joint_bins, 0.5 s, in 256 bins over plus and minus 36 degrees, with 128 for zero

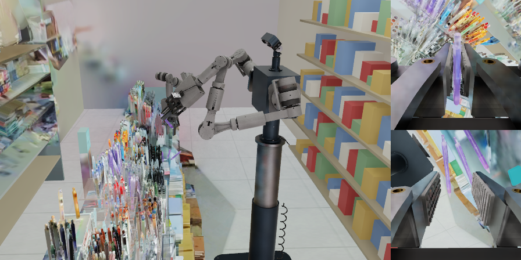R joints -35 76 69 -83 49 118 -8, 483 -206 154, -1 -3 -100, 83 -56 0, 33. L joints 10 86 -101 -116 -21 145 -68, 529 357 439, 68 -20 -70, 33 -78 54, 8. Camera 556 1836 912, -10 -93 -34, -99 10 0

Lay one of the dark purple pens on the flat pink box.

141 126 75 165 149 79 116 108 128 128 128 128 128 128 128 3
